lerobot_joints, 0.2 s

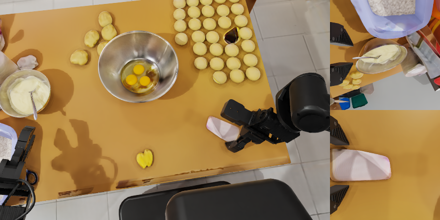R joints -32 -63 46 -133 -89 80 -24, 293 -195 8, 12 18 -98, 83 -56 0, 77. L joints 43 20 44 -127 111 31 21, 364 446 102, 87 -6 -48, 42 -40 82, 32. Camera 133 62 862, 31 -4 -95, -14 -99 0
{"right_j1.pos": -32.3, "right_j2.pos": -63.2, "right_j3.pos": 45.8, "right_j4.pos": -132.7, "right_j5.pos": -88.9, "right_j6.pos": 80.2, "right_j7.pos": -23.9, "right_grip.pos": 71, "left_j1.pos": 43.4, "left_j2.pos": 19.6, "left_j3.pos": 44.1, "left_j4.pos": -126.7, "left_j5.pos": 111.1, "left_j6.pos": 30.7, "left_j7.pos": 21.3, "left_grip.pos": 30}

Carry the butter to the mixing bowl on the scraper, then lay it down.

{"right_j1.pos": -32.2, "right_j2.pos": -63.2, "right_j3.pos": 46.0, "right_j4.pos": -132.6, "right_j5.pos": -88.4, "right_j6.pos": 80.1, "right_j7.pos": -23.5, "right_grip.pos": 70, "left_j1.pos": 43.4, "left_j2.pos": 19.6, "left_j3.pos": 44.1, "left_j4.pos": -126.7, "left_j5.pos": 111.1, "left_j6.pos": 30.7, "left_j7.pos": 21.3, "left_grip.pos": 30}
